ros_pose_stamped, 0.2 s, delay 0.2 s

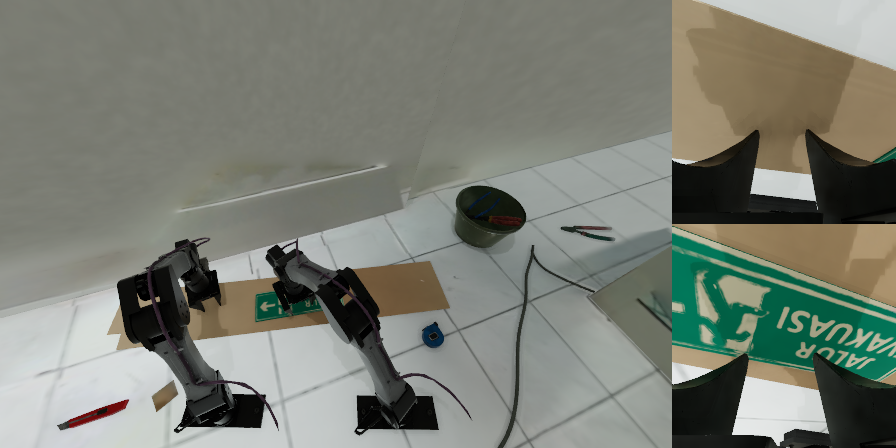R 297 55 19, 8 4 -100, 50 -87 0, 70. L 299 363 16, 5 2 -100, 43 -90 0, 50. Camera -85 -64 895, 65 0 -76, 1 -100 1
right_pose: {position: {x: 0.2970, y: 0.0546, z: 0.0191}, orientation: {x: -0.965, y: -0.258, z: -0.043, w: 0.010}}
right_gripper: {position: 0.0698}
left_pose: {position: {x: 0.2990, y: 0.3629, z: 0.0165}, orientation: {x: -0.975, y: -0.220, z: -0.028, w: 0.005}}
left_gripper: {position: 0.0501}

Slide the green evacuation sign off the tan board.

right_pose: {position: {x: 0.3575, y: 0.0897, z: 0.0521}, orientation: {x: -0.968, y: -0.213, z: -0.130, w: 0.028}}
right_gripper: {position: 0.0000}
left_pose: {position: {x: 0.2967, y: 0.3608, z: 0.0115}, orientation: {x: -0.976, y: -0.214, z: -0.025, w: 0.003}}
left_gripper: {position: 0.0496}
